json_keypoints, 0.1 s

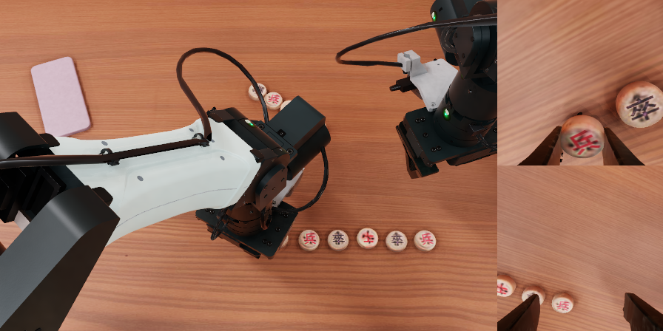R 307 -204 84, -1 0 -100, 33 -94 -1, 57. L 232 26 21, 4 -2 -100, -49 -87 -1, 23. Camera -7 20 707, 44 1 -90, 1 -100 0
{"right": {"points": [307.9, -204.2, 204.3, 294.4, -167.2, 84.6, 320.0, -240.0, 84.1]}, "left": {"points": [227.1, 27.5, 140.6, 221.8, 7.0, 20.6, 242.9, 44.1, 20.9]}}

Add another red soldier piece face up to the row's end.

{"right": {"points": [308.5, -203.6, 204.5, 294.6, -166.3, 84.7, 320.6, -240.2, 84.3]}, "left": {"points": [226.6, 27.2, 136.9, 225.7, 16.9, 16.9, 235.6, 34.3, 17.0]}}
